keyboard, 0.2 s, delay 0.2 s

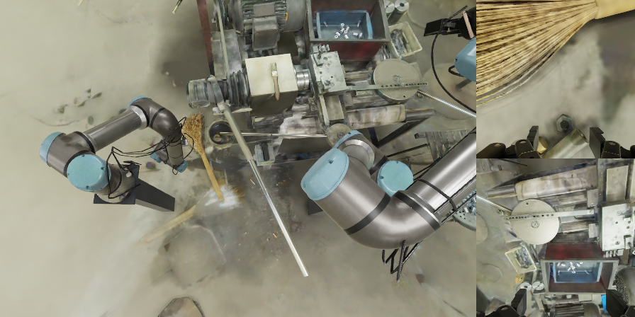R 560 649 544, 3 86 51, -100 2 4, 88. L -433 1824 563, -3 100 1, 13 2 -99, 60. Camera 1885, -1 96 27, 100 1 0

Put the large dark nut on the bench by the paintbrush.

L> f2
